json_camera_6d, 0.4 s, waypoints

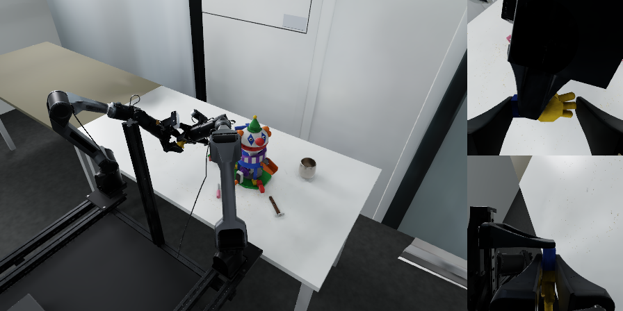R -220 -67 1318, -80 27 53, 59 43 68, 13. L -228 -53 1307, 59 43 68, 17 76 -63, 75. Camera 948, 1 -77 -63
{"right": {"position": [-0.220, -0.067, 1.318], "rotation": [0.048, -0.863, 0.503, 0.592, 0.430, 0.682], "gripper": 0.013}, "left": {"position": [-0.228, -0.053, 1.307], "rotation": [0.790, -0.487, -0.372, 0.171, 0.758, -0.630], "gripper": 0.075}}

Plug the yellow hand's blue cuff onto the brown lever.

{"right": {"position": [-0.220, -0.068, 1.318], "rotation": [0.048, -0.863, 0.503, 0.592, 0.430, 0.682], "gripper": 0.001}, "left": {"position": [-0.228, -0.052, 1.306], "rotation": [0.795, -0.483, -0.367, 0.169, 0.758, -0.630], "gripper": 0.086}}
